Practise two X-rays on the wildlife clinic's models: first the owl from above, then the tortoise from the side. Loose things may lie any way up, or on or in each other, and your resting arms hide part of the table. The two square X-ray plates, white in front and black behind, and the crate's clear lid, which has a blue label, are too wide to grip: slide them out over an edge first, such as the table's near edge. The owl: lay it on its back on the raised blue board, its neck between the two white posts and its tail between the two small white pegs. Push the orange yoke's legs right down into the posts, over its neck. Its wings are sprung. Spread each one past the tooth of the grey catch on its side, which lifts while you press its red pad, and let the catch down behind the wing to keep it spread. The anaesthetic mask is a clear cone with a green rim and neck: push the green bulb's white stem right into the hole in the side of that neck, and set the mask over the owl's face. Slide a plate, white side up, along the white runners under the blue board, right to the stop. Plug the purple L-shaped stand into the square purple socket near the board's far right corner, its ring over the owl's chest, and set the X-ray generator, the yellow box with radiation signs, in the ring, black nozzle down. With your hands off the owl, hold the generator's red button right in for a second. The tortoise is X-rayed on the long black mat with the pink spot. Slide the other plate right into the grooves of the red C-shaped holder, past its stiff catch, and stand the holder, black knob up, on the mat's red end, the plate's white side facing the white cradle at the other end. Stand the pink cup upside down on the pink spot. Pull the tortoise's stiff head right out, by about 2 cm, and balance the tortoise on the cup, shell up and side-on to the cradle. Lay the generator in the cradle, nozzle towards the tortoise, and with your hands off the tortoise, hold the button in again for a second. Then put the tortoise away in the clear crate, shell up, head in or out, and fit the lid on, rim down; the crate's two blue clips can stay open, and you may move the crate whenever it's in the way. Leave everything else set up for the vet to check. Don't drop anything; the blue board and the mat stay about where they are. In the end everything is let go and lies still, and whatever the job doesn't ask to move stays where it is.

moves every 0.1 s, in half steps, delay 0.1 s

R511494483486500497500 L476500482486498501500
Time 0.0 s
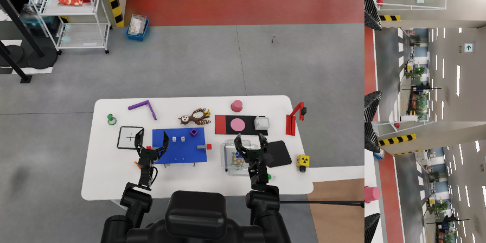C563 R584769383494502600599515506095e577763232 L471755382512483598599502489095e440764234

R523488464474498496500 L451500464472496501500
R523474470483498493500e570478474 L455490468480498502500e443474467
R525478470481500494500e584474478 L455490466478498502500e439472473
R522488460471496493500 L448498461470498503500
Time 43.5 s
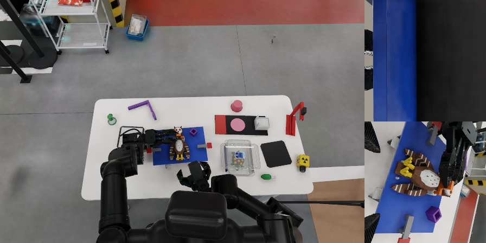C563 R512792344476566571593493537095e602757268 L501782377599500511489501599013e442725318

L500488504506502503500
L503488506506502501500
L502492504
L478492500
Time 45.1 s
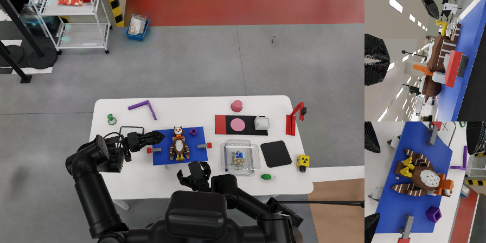C563 R512792344476566571593493537095e602757268 L483768372597504524476523594000e420699318

L478502482468480497500
L476502484466478497500
L478500484466478497500
L479498486468478497500
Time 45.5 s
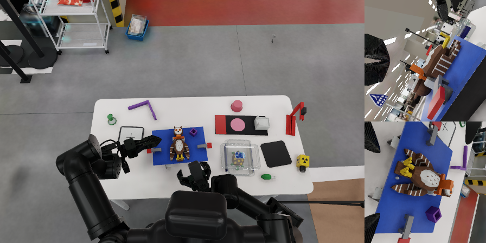C563 R512792344476566571593493537095e602757268 L478769368592511538461548579000e417688316

L479498486467478495500
L478500484467478493500e476460476
L478500484467478493500
R504480478498502500460 L481498488473480492500
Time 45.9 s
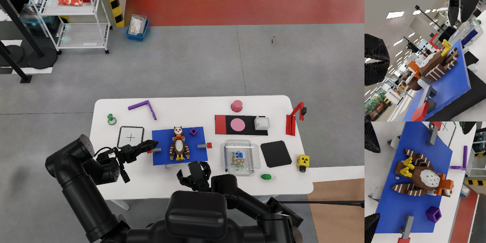C563 R512792344476566571593493537095e602758267 L474771365585518549453566558000e413680313

R508460455496504500460 L483496489477482494500
R506454453498504502460e485512465 L485500491479484494500
R480478484490514503460e430532478 L485498489477482492500
R456502506478524504460 L481500488473478488500
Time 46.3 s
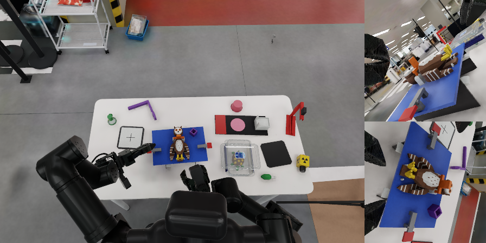C563 R513786337479568570594494534054e599759264 L471771363579524556450577539000e410675309

R445508519479528512460 L481500486473476486500
R452508524483530516463 L479500486473474486500
R469510515488530519477 L480500484473474486500
R477508510492530521491 L483498486475474486500
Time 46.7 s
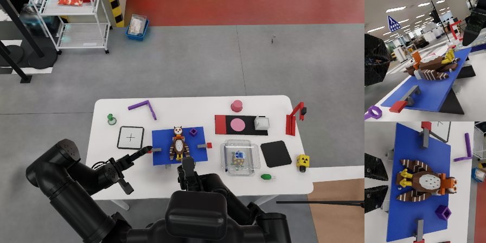C563 R505787340486575565598503518009e581765264 L467772360572528563452586517000e406671305

R484508503494528521500 L483498486476474484500
R484508501496528522500 L481500486476474484500
R486508501496528522500 L481502486476474484500
R484510497496528522500 L483500486476474484500
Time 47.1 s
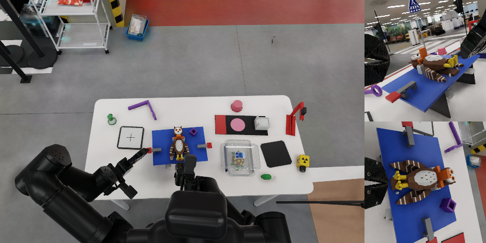C563 R501788343489575565598521494000e574766257 L463773357562535571462592489000e401669298

R484508499496528522500 L483500486476474484500
R484510497496528522500e482500478 L483498486476474484500
R484508501496528524500e484500483 L483498488476474484500
R484508501496528522500 L483498488476474484500
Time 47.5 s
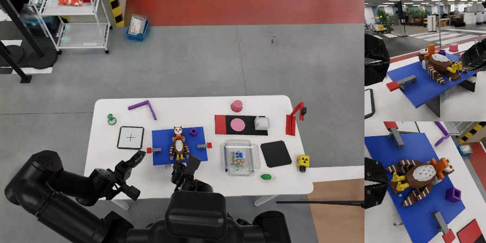C563 R499789344490574566589536473000e569766250 L459774353552542575476591466000e397667292

R486508501496528522500 L485500489478474482500
R482508500496528522500e475498488 L487500491478474482500
R484508499496528522500e486500505 L489500495478474480500e490492477
R482506504498526520500 L494498501478476480500
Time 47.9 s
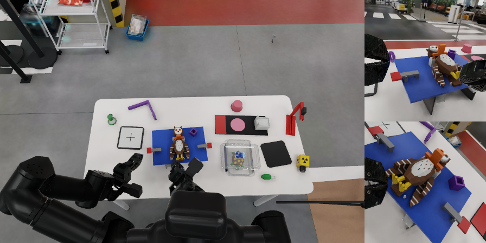C563 R497790345492574567576548456000e564766246 L456775351544548576493586449000e394665286

R484506503498528520500 L496502504478476480500
R482506504496528522500 L499500508480476478500
R488502503499514512500 L505498512482476476500
R494500503 L506498518482476476500
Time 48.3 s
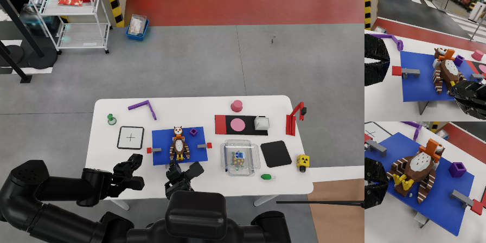C563 R495791346494574566557557441000e562766250 L455777350538555574515575436000e392665282

R498500500e512502521 L508498519484478477500
Re514502523 L508498519486480479500
L505498514491486485500
L505502512491486485500
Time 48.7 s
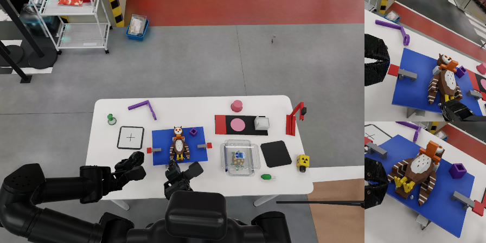C563 R494790346494574567555559441000e563766254 L456777353535559572537562431000e389669279

L505506512488484483500
L505506514489484485500
Re509500515 L503502510495492490500
Re507500515 L500500504
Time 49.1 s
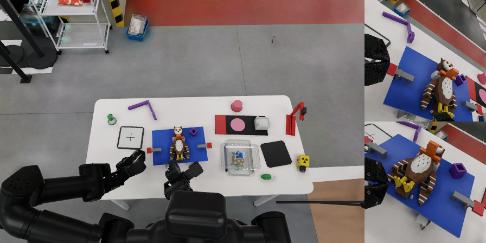C563 R494791346494574567556558441000e563766254 L457778355535561571551551431000e388672278

hold
hold
hold
hold
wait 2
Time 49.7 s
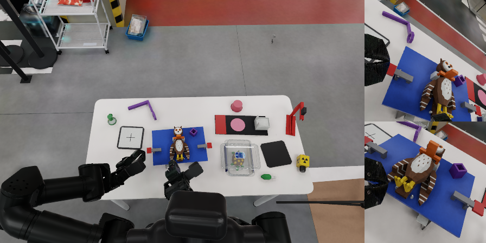C563 R494791346494574567556558441000e564766255 L457778355535561571552551431000e387673277

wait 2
L491498507500496500500e498502496
L464496519500484500500e488512477
L431494532498468498500e478530454
L411494538497458492500e472550436
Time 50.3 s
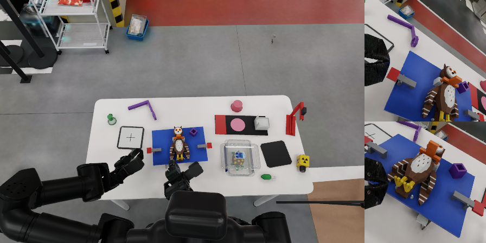C563 R494791346494574567556558441000e564766256 L454778357532561573555550434000e386674275

L415496536495454486500e471572428
L436506524490454479500e478594434
L479510516487460471500e489610447
L523512510483470465500e501620468
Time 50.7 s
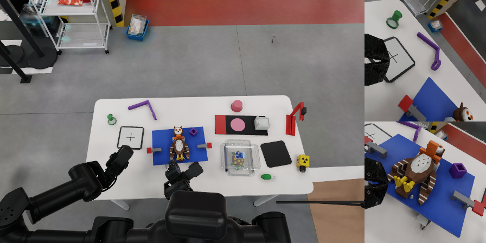C563 R494791346494574567556558441000e564766256 L437780362512565575580538454000e381691262

L569504510482482461500e513620491
L591498508485492463500e523608506
L603490505487500467500e526592520
L591484504490506475500e524566524
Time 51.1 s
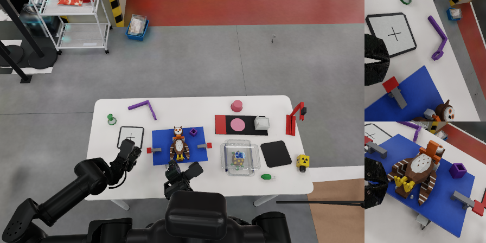C563 R494791346494574567556558441000e564766256 L451783362522571567591509461000e383713259

L558486503495506486500e518540518
L522492504e507516507
L504498502
hold
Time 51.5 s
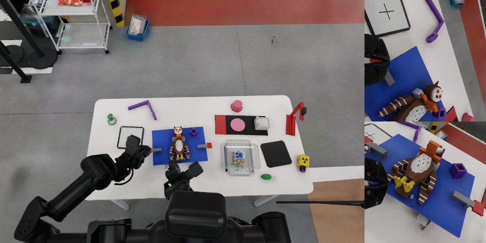C563 R494791346494574567556558441000e564766256 L461781362530571564591500458000e387721262

hold
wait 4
R501508506 L500526502
R499514512 L500546504
R501512514 L502540498
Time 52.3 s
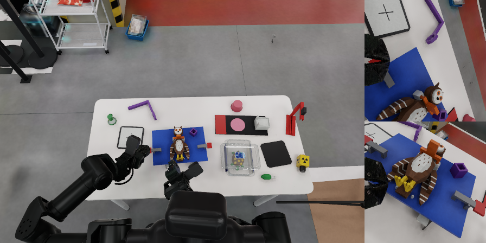C563 R493792346493574567556558441000e564766256 L461783363529571564591501458000e387722262

R499508514 L502532498500500498500
R499508512 L500530502
R499508512e504500522 L502534496
R499506510e504500526 L502526498
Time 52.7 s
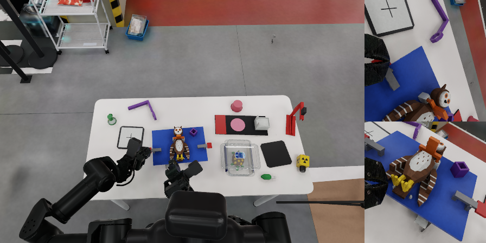C563 R493794348494574567556558441000e564766257 L461790363530570565591500458000e388725261

R499506512 L502518500
R497508510 L502516498
R499510512500502500500 L500518496
R499506510 L501516494
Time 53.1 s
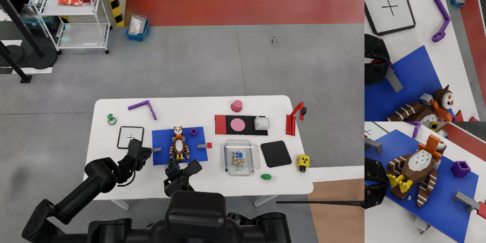C563 R493796350494574567556558441000e565766260 L461793364530570565591500458000e389727261

R499504506e504498520 L499514494
Re508498521 L501514494
L501514494
L501516492
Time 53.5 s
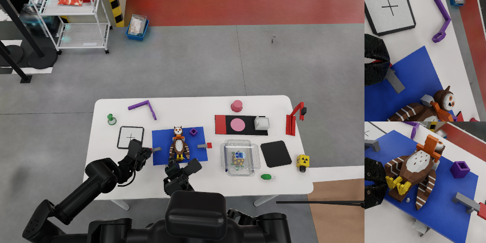C563 R493796352494574567555559440000e565766263 L461793364530570565591501458000e389727260

L501516490
L503516490
L503516488
L503516488
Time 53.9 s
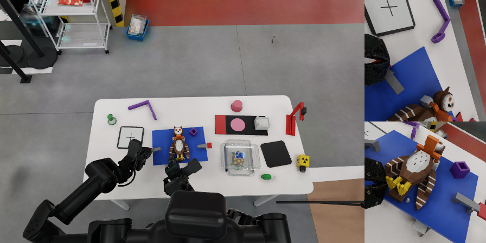C563 R493796352494574567555559440000e565766263 L461794365530569566591501458000e390728260

L503516488
L503516488
L503516488
L503516488
L503516488
L503516488
L503516488
L503516488
L503516488
R484502505 L503516488
R469502513 L503516488
R464502523 L503516488
R466500529 L503516488
R477498536 L503516488
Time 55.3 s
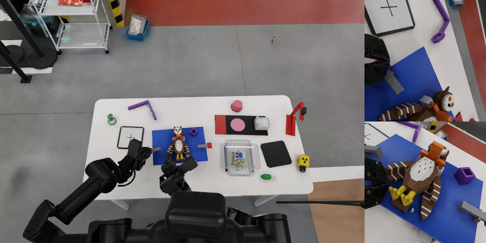C563 R489796354494574567555559440000e561765266 L461794365530569566591501458000e390728260

R500500500 L500500500500500500500
R500500500
R499496506
R502496504
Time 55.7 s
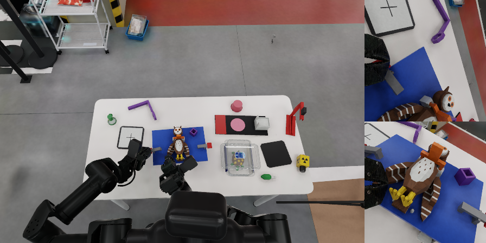C563 R489796354494574567555558440000e561765267 L461793365530569566591501458000e390728260

R502496504
R493494513504502500500 L502504496
R484494522 L502506496
R481492530 L500506496
R487490533 L500506496
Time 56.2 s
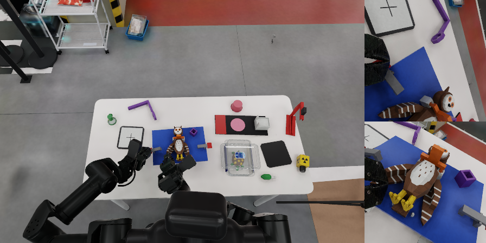C563 R487796357495574567555558440000e561764271 L461794365530569566591501458000e390728260

R491490537 L502504496
R489490535 L502504496
R489490537 L502506496
R489490537 L502506496
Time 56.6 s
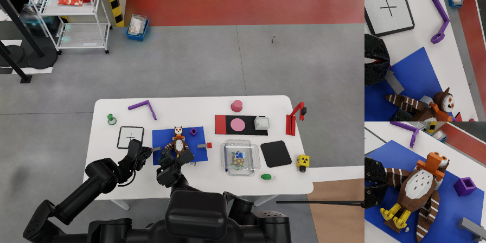C563 R486796363495574567555558440000e560762280 L461794365530569566591501458000e390728260

R489490537 L500504496
R489492535 L500504496
R492494523 L502504496
R495494511 L502504496
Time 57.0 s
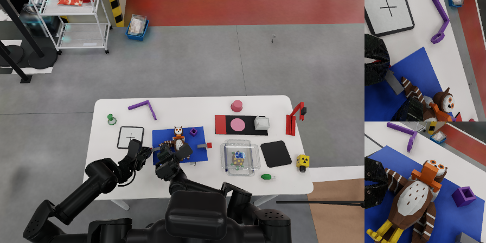C563 R484795369495574567555558440000e560758287 L461794365530569566591501458000e390728260

R496494504 L501496492496500500500
R498494504 L503486488494502499500
R498494504 L503458490
R498494504 L502434498
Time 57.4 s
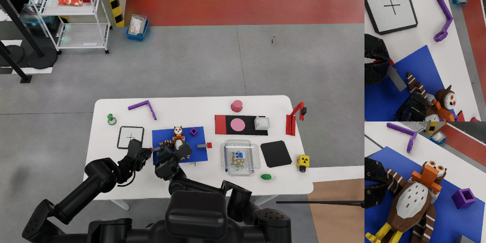C563 R484795369495574567555558440000e560758289 L461793363531571563591499458000e389727261

R498494504 L499448506
R498496502e505494512 L495470514
R501494492e509496509 L497488510
R502496480 L497488508
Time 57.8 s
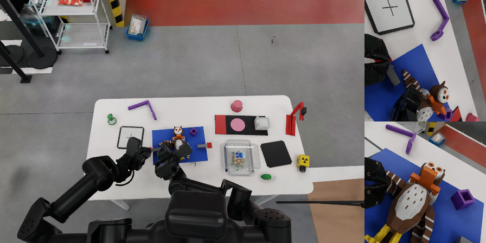C563 R484794370495573568554559440000e560757290 L462787362531571563590498457000e388724261

R503492470 L497488508
R503488464 L497490508
R501476466 L499492506
R499474470 L499494506
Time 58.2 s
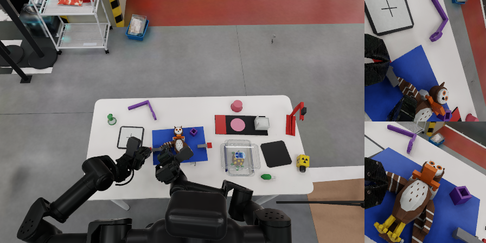C563 R485792365496573568555559441000e562758289 L461786362531571563590499457000e388723261

R498474478 L500494504
R496478482
R496486480
R496490480
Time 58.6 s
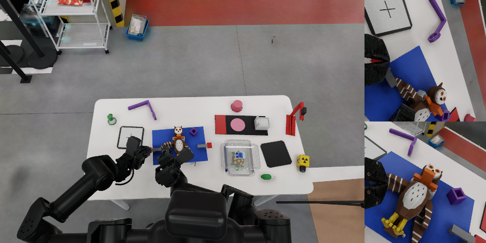C563 R486787362496572569556559442000e562760285 L461785363531570564591499458000e387723261

R497490484
R497488486
R497486486
R495488486
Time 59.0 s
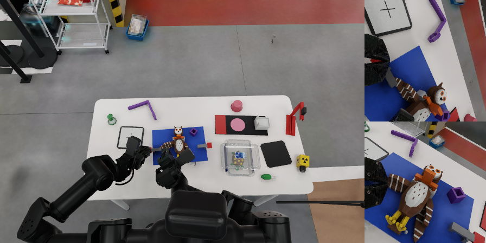C563 R486784360495572569555560442000e560762279 L461785363531570564591499458000e387723261

R495494490
R495496494
R495498494
R495496494
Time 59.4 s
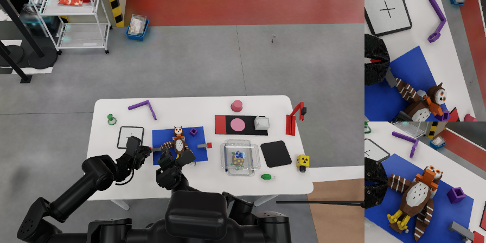C563 R486784359494572569555560442000e561762278 L461785363531570564591499458000e388724262

R496498496
R498498496
hold
R520494504501488492500 L518492520497486492500
R545488508504476482500 L536482543497474484500
R547490514505484486500 L533482537499482486500
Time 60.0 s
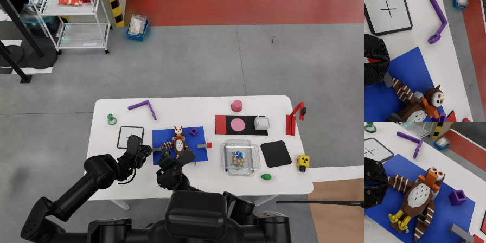C563 R487783358491573568561558446000e563762279 L463784366528570565593496464000e390727263

R548488516507484485500 L533486527499482486500
R554484515506476481500 L538488525499474484500
R568480522510472477500 L555490509498470478500
R568478524510472477500 L556494493496470478500
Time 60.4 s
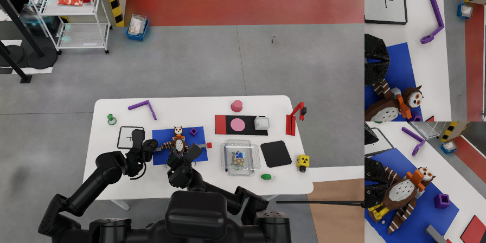C563 R496781360489572569575551459000e578760282 L470781372524568569597485481000e398738267

R568486522510472477500 L558502475494470478500
R570488524510472477500 L560504470496470478500
R572496522508472475500 L561508466496470478500
R570498524510472475500e583456505 L561508464496470476500
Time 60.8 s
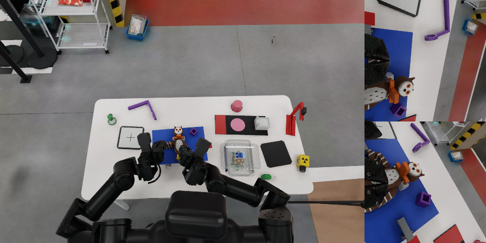C563 R508779362485570569589540479000e596753287 L480779369517566573596472504000e409750264

R568506522510472475500e578456497 L561508464494472476500
R570514520508472477500 L559508465494472478500
R570522522508472477500 L559506463496470478500
R572524524508472475500 L562508456496470476500
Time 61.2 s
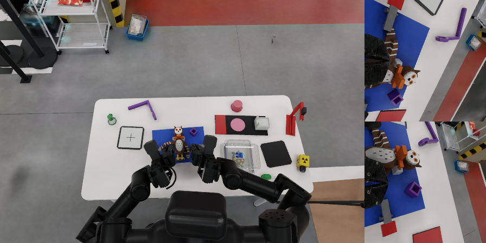C563 R519781365480569570597526502000e611744288 L490779363510565575587458525000e424761258

R568526520508476477500 L559512442494474478500
R564526518508478479500 L554514433494476480500
R549524512505482484500 L543514442495482484500
R545520512505484484500 L541518440495486486500
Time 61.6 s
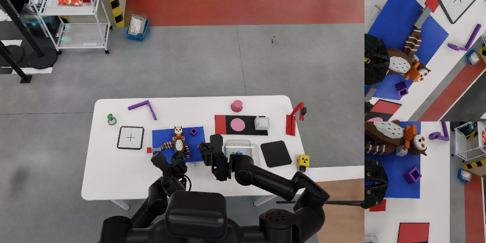C563 R530786368477569569597512521000e621735287 L500780354504565576574448541000e440766247

R543518512505484484500 L534516437497482486500
R545520512505484486500 L540518432495484486500
R533512511503490490500 L532516451495492490500
R521506506501498494500 L519524486495496494500
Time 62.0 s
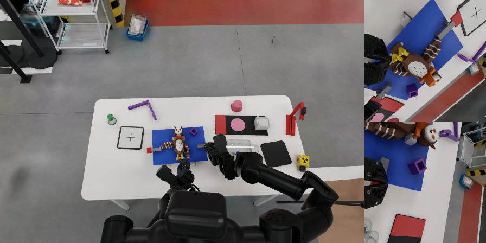C563 R537790370476569568595502532000e626730286 L506782343501566575564442550000e448766237

R506500503 L507530511
R504500502 L504528518e494504521
L499522516e488504523
L501516514
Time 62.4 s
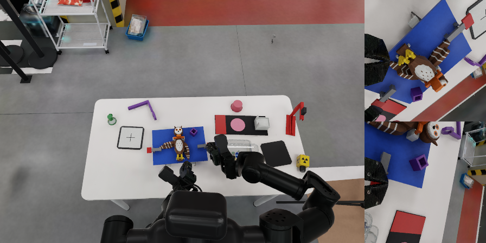C563 R538790370476569569595500532000e626729286 L508787345501567574562442552000e450766237

L503516510500498500500
L501514510
L501514510e489502517
L499512510e486502521
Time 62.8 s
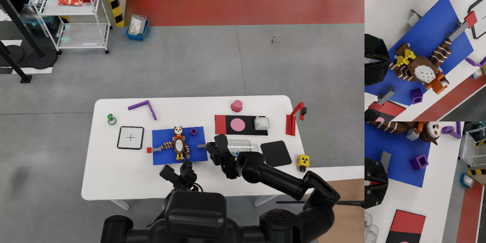C563 R539790370477569569595500532000e627729286 L508790347500567574562442553000e450767239

L501510508
L502506504
L502504500
hold
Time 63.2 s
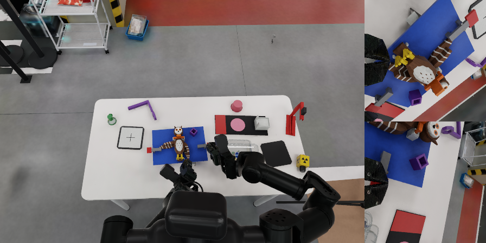C563 R539790370477569569595500532000e627729286 L508791348500567574562442553000e448767241

hold
R502512500 L503508506
R502522502498500500500 L503512512502500498500
R504522498 L501510510
R500510498 L497510510
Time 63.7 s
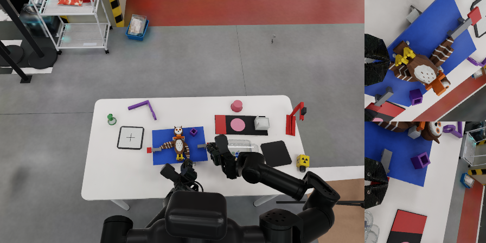C563 R539792371477569569595500532000e627729285 L509792349501567574562441552000e449767242

R500510496 L499510512e488502523
R500510496 L499508514e486502527
R500510496 L501508512502500502500
R500512496 L501510510
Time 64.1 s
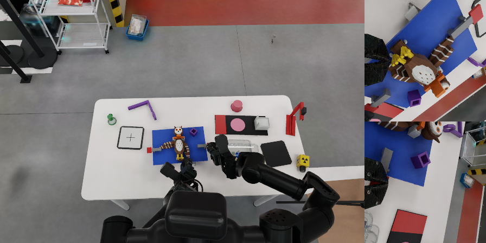C563 R539793371476569569595500532000e626729285 L509794351501567574561441553000e447767245

R500512496 L501512510
R498510496 L501506508e489500517
R498508496 L498502504e487500515
R498508496
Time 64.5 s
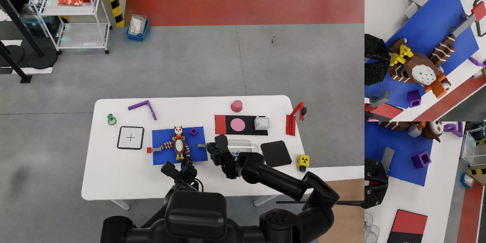C563 R539794371477569569595500532000e626729285 L509795353501566575561440552000e447767247

R499506494
R499506494
R499506494
R500504496
R500504496
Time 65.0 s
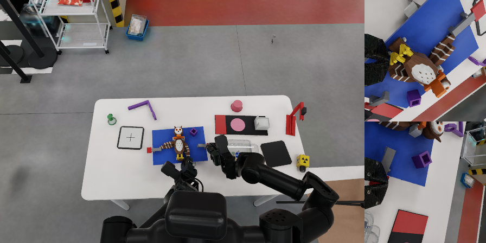C563 R539794371477569569595500532000e626730285 L509795353501566575561440552000e446767248

R500502498
hold
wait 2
L509502511
L518502522502500502500
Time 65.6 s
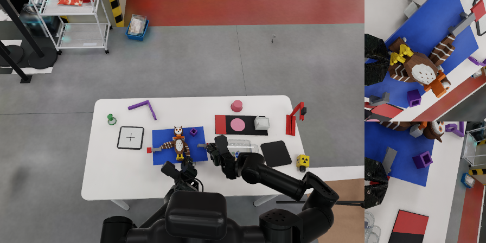C563 R539794371477569568595500532000e626730285 L509795354500566575561441552000e447767248

L527500528
L530500525
L529498528e514500545
L525496530e507498552
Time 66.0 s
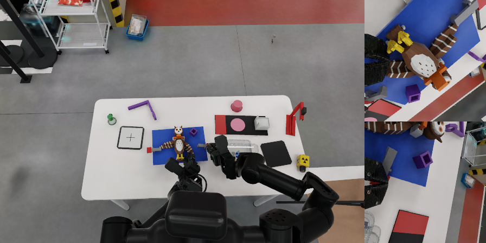C563 R539794371477569568595500532000e626730285 L513796359499565576561440552000e451768253

L517494535
L511494537
L507494537
L506494540e498494544
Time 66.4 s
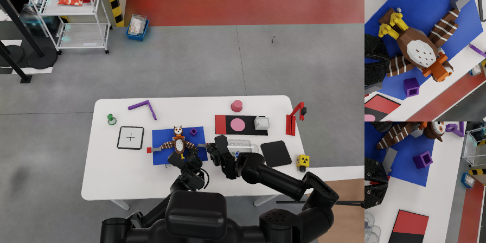C563 R539794371477569568595500532000e626730285 L515796365499566575562441552000e452767261

L508494539e496492549
L508494539
L508494523
L505494512
